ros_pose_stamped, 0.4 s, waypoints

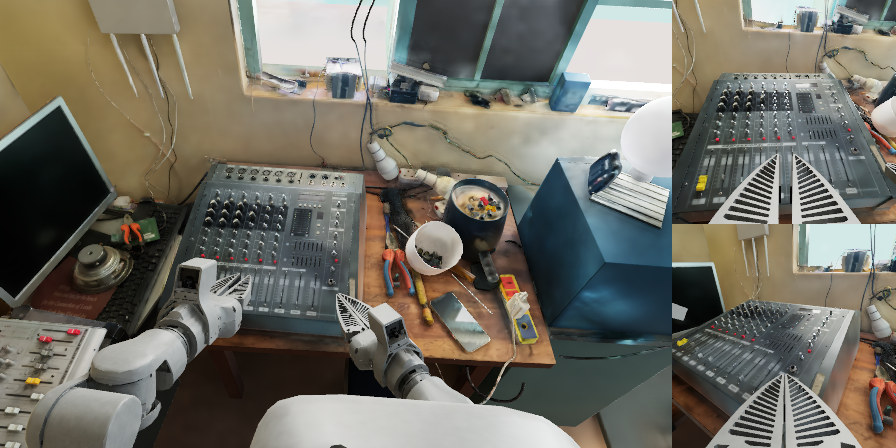R 450 24 148, 80 49 -36, 52 -85 -1, 0. L 438 217 215, 81 -15 -57, -13 -99 7, 13. Camera 1 36 888, 66 1 -75, 5 -100 3
right_pose: {position: {x: 0.4499, y: 0.0243, z: 0.1479}, orientation: {x: -0.794, y: -0.218, z: -0.545, w: 0.159}}
right_gripper: {position: 0.0000}
left_pose: {position: {x: 0.4380, y: 0.2168, z: 0.2154}, orientation: {x: 0.886, y: -0.042, z: 0.458, w: 0.061}}
left_gripper: {position: 0.0127}

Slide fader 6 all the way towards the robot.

right_pose: {position: {x: 0.4491, y: 0.0421, z: 0.1458}, orientation: {x: -0.777, y: -0.227, z: -0.564, w: 0.166}}
left_pose: {position: {x: 0.4891, y: 0.2032, z: 0.1991}, orientation: {x: 0.893, y: -0.092, z: 0.438, w: 0.046}}
left_gripper: {position: 0.0000}
